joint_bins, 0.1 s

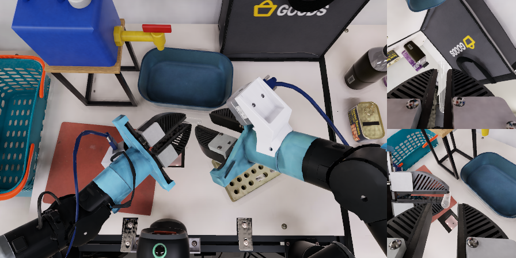R joints 26 64 -58 34 47 -27, 247 -52 405, 41 67 -61, 72 -66 -23, 29. L joints -56 70 -30 -29 -25 -116, 267 0 355, 73 -65 -22, 61 47 63, 9. Camera 112 -23 849, 28 0 -96, 0 -100 0

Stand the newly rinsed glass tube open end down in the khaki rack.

129 128 128 126 127 130 80 128 128 128 128 128 128 0
